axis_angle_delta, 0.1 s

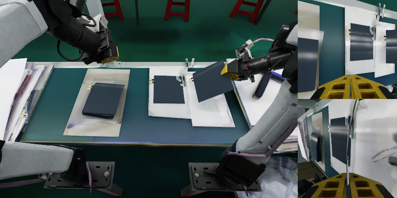R 338 -278 125, 23 78 -59, 3 -61 -79, 3. L 297 118 239, 40 -43 -81, 1 -88 47, 0. Camera -84 -1 553, 58 2 -82, 2 -100 -1

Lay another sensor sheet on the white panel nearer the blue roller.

right position: -1.1 0.5 0.6; rotation: 0.74 0.68 -0.02 3.8; gripper: 0.0
left position: 0.0 0.0 0.0
